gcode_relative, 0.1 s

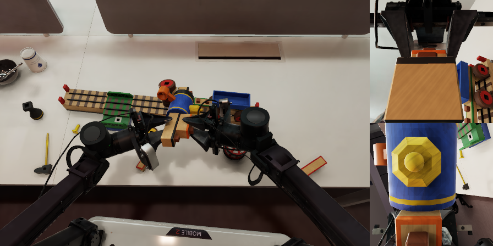R 297 22 279, 30 92 -27, -35 -15 -92, 31. L 293 73 278, 42 -91 0, -32 -16 -93, 44. Camera 15 5 878, 43 4 -90, 8 -100 0

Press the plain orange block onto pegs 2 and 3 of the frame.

T1 G91 G1 X6.6 Y-5.6 Z-0.9 A-0.2 B0.2 C-1.2 S0.0
T2 G91 G1 X0.1 Y-0.2 Z-1.7 A0.4 B0.6 C0.1 S51.8
